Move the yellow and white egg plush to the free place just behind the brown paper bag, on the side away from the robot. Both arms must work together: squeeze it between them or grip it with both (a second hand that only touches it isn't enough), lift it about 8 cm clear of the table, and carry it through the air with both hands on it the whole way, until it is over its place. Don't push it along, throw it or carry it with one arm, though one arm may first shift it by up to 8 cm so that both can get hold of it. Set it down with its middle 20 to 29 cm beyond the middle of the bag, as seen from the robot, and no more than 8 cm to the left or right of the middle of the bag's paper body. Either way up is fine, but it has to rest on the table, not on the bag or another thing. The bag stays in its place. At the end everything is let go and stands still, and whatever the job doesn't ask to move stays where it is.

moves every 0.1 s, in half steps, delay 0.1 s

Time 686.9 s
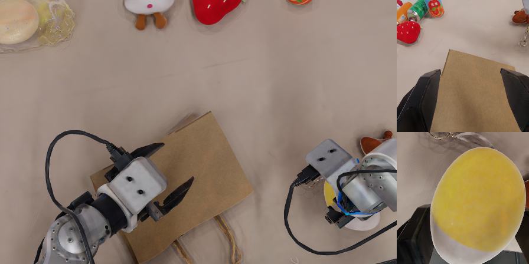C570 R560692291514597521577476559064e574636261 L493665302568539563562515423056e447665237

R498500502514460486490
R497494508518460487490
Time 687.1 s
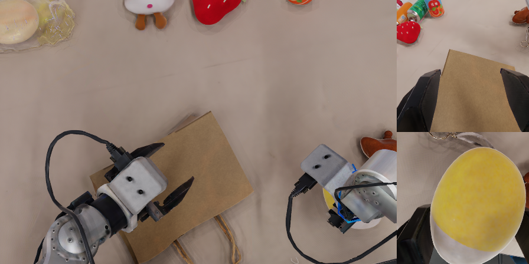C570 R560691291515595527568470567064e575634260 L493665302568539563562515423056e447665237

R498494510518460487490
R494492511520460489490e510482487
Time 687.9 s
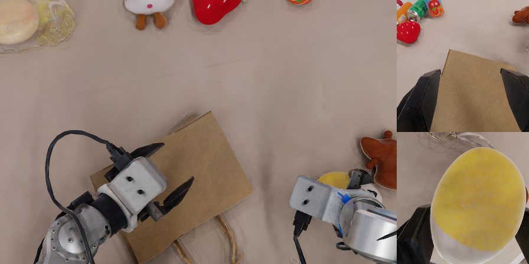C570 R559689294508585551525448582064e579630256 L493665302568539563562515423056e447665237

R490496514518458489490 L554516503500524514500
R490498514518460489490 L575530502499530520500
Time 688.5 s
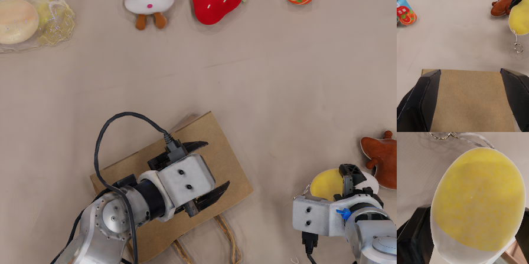C570 R557688298497577563495437577064e581629252 L508670302574547548543522413056e452661245

R492500509511474492490 L559530498500520514500
R490500509513470492490 L558536493500520514500
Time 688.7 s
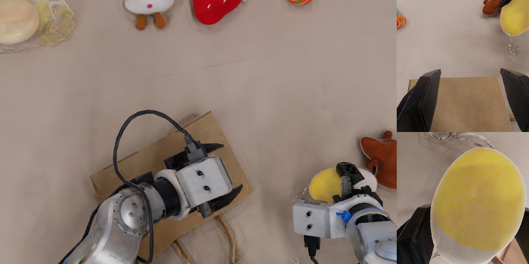C570 R557688299493575565488434574064e582629251 L514672302575550544536524410056e454661247

R488500510514466490490 L560542492500520514500
R490500509511472492490 L550534492500516512500
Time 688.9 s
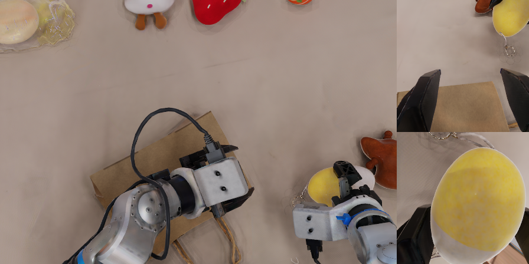C570 R556688300489573567480432571064e582629251 L519675301575553539530525408056e457660249

R489500508511474492490 L542532491502512511500
R492500509511476492490 L538530490500510510500
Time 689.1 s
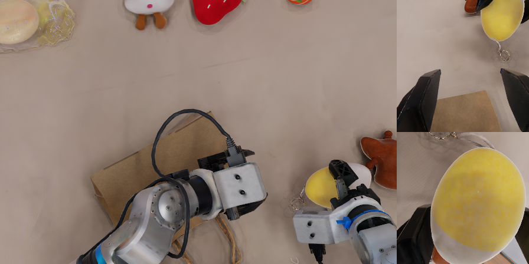C570 R555688300485571568473430566064e583628250 L523678301575555535525526407056e460661250

R495500507511476492490 L540528490501510508500
R495502505507482495490 L527518494501508506500
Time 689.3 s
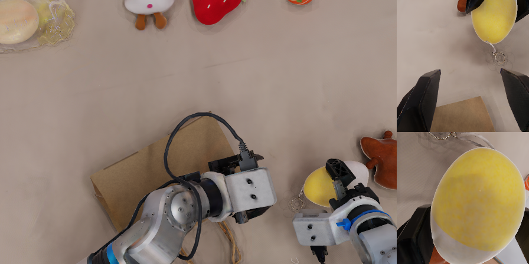C570 R554688301482569570467429562064e583628250 L527681299575557533521527406056e462661251

R497502504505490497490 L521516497501506504500
L519512497501506504500
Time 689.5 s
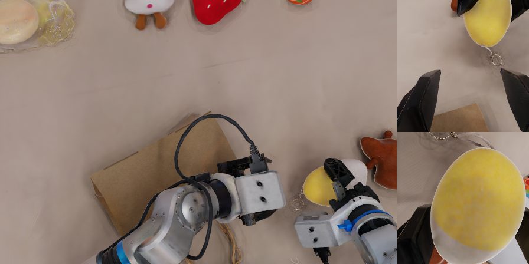C570 R554688302479568570463428559064e584628249 L529682299575559531518527405056e464661252

L519512495502504502500
L519510495502504502500
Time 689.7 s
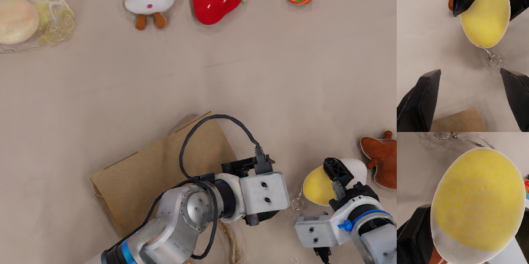C570 R554687302479568570463428559064e584628249 L531684299575559530516527405056e465661252

L515508496502504502500
L515510496
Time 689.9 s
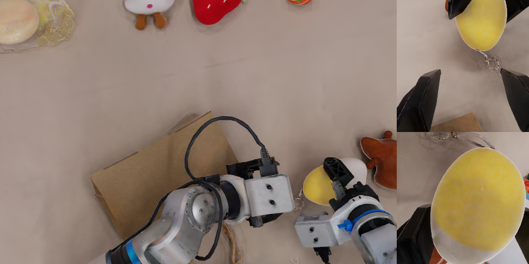C570 R554687302479568570462428558064e584628249 L532684298575560529515528405056e466661252

L517506495502504502500
L512506498
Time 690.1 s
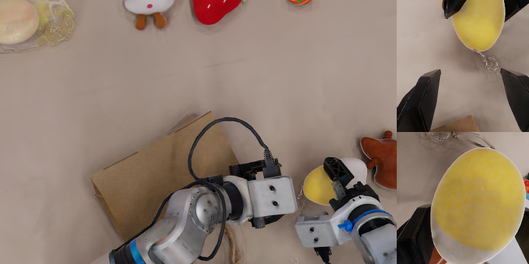C570 R554687302479568570462428558064e584629249 L533686298574560529514527405056e467661252

L508502499
L504500501
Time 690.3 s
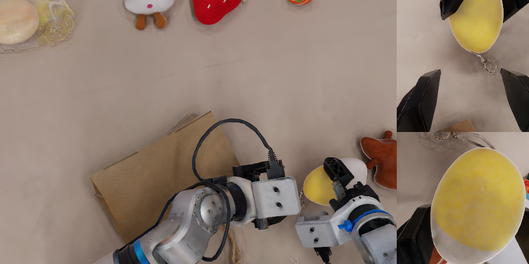C570 R554688302479568570462428558064e584629249 L534686298574561528513528405056e468661252

hold
L502498500
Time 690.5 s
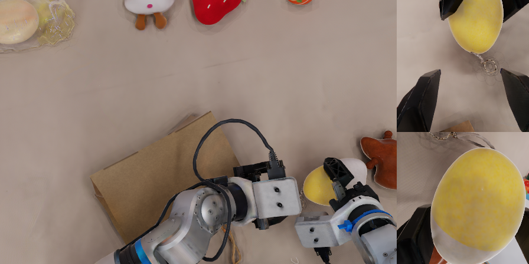C570 R554688302479568570462428558064e584629249 L534686298574561528513528405056e468661252

L502498498
hold
L516510503
L528522505498502500500
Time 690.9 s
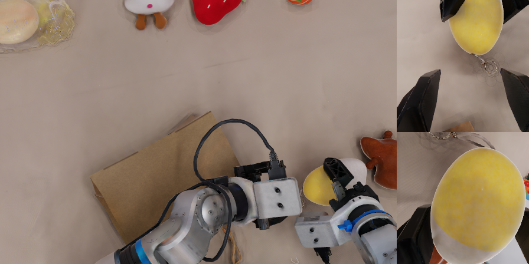C570 R554688302479568570462428558064e584629249 L535686298574561528513528405056e468661252

L531528507
L521526509496500499500
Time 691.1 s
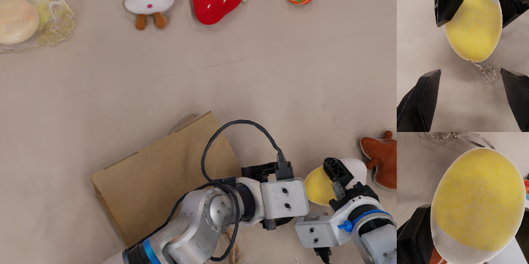C570 R554688302479568570462428558064e584629249 L538688298575561527513528405056e471662253

L517522507
L515518505
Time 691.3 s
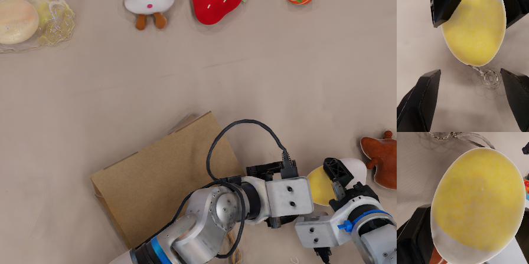C570 R554688302479568570462428558064e584629249 L540690299575561527513527404056e473662253

L513516504
L508510503
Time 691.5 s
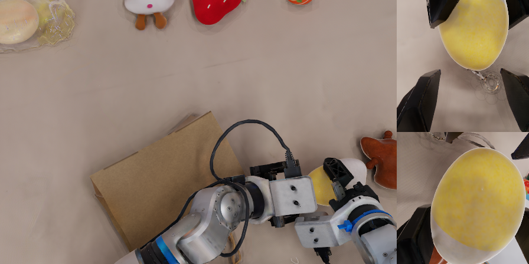C570 R554688302479568570462428558064e584629249 L541692299575561527513526404056e475662253

L508508503
L508510501
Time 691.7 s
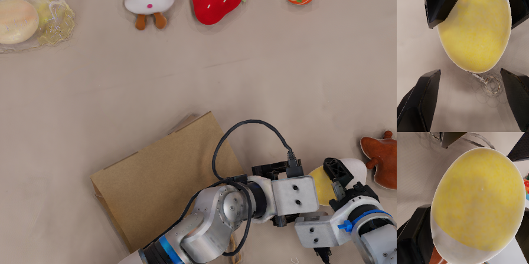C570 R554688302479568570462428558064e584629249 L542692299575561527513526404056e476662253

L512512500498500500500
L510510502
